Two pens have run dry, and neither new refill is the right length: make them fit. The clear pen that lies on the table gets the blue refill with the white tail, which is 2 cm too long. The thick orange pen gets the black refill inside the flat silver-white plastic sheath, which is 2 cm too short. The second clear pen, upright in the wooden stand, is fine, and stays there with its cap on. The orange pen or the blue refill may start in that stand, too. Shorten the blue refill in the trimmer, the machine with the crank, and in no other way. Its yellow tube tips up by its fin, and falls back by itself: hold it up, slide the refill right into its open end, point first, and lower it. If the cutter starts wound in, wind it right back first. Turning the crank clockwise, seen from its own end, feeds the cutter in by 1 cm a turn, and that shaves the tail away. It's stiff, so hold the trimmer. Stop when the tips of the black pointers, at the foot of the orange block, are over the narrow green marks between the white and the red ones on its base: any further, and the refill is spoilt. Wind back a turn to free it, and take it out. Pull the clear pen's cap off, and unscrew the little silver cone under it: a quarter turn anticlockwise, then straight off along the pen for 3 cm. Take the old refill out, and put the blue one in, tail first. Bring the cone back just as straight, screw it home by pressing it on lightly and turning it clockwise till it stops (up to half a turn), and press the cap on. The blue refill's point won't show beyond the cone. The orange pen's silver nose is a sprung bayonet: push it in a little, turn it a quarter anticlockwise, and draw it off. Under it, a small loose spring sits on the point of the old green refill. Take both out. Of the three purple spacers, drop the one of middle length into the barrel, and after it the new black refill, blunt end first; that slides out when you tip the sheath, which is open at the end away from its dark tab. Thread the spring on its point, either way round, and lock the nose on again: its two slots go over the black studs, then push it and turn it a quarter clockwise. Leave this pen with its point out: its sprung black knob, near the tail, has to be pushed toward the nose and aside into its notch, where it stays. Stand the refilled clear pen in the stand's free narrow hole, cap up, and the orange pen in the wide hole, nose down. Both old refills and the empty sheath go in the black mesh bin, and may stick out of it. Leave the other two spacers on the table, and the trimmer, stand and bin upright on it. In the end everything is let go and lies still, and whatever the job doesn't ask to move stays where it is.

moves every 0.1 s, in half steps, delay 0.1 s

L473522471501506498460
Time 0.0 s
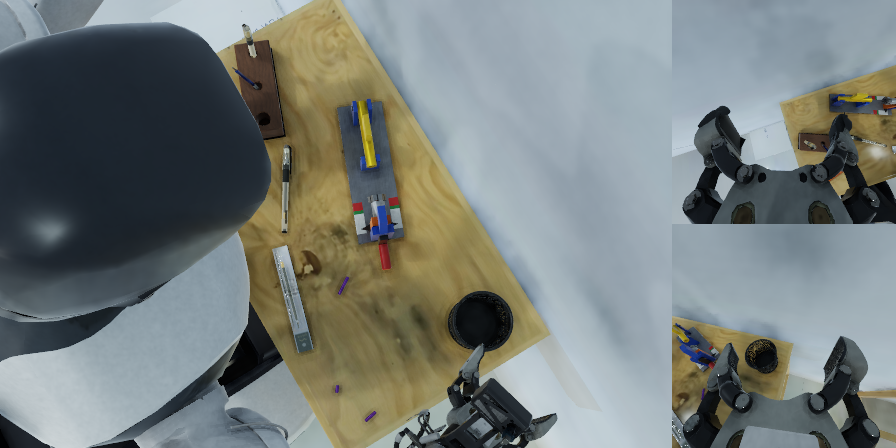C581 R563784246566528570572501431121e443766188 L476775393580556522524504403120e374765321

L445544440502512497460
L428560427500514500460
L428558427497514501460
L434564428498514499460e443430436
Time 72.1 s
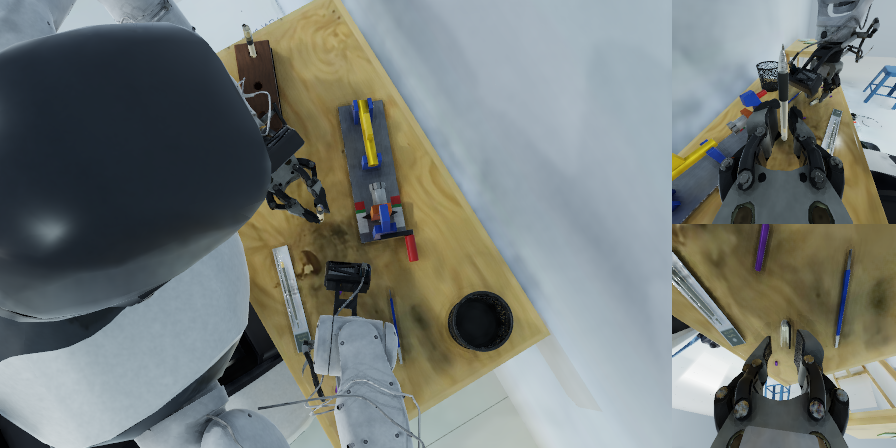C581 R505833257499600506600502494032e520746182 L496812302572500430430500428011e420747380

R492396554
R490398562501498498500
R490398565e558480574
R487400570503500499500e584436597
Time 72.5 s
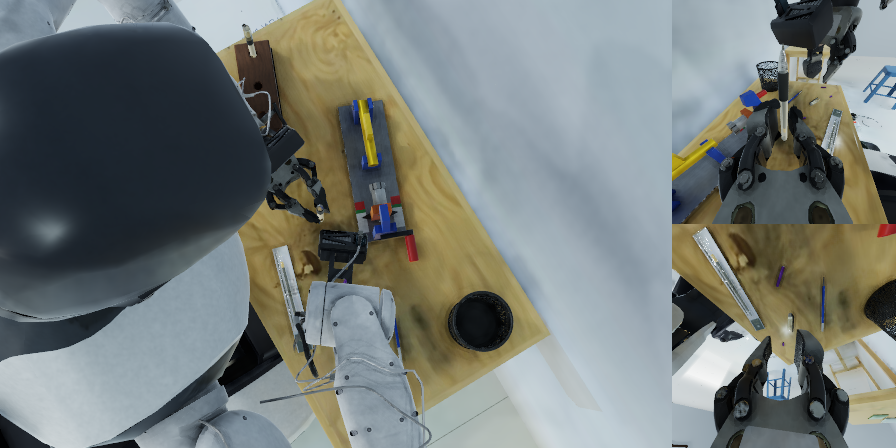C581 R502813268498600505600503493032e527743191 L496812302572500430430500428011e420747380

R494402567
R497410576499496494500
R491420584e550414625
R490446595499498494500
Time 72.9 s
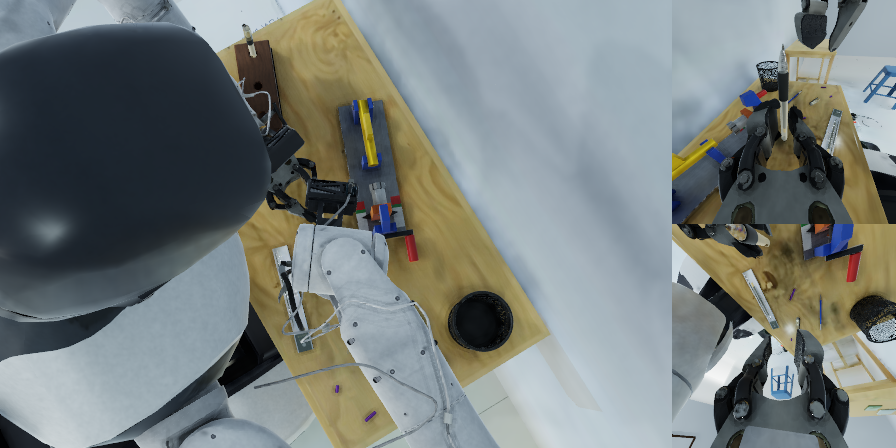C581 R498796282497600503600503493032e539731213 L496812302572500430430500428011e420747380

R485468599
R481486584498498499500
R485494570
R490498546e494470555
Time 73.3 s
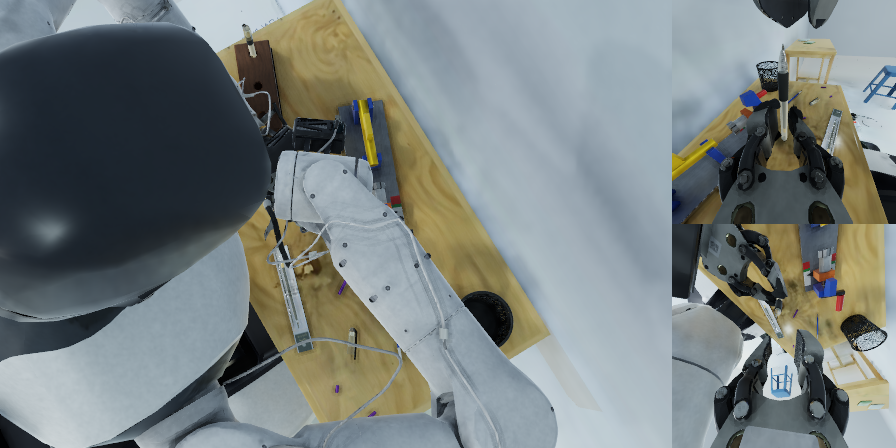C581 R495792300499600502600502494032e541724233 L496812302572500430430500428011e420747380

R494498529497500501500e498464537
R504498512
R502498504
hold
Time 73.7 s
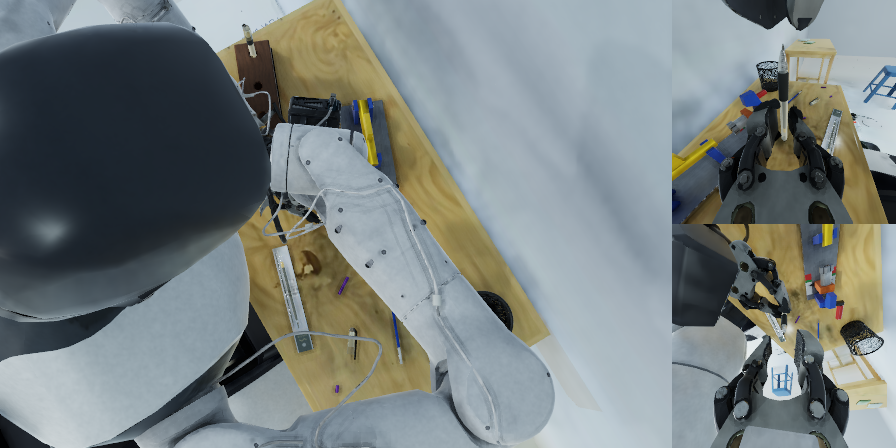C581 R494792303498600501600502494032e540721239 L496812302572500430430500428011e420747380

hold
R500518500
R498538499
R499536497
R499522497500500500500e501480506
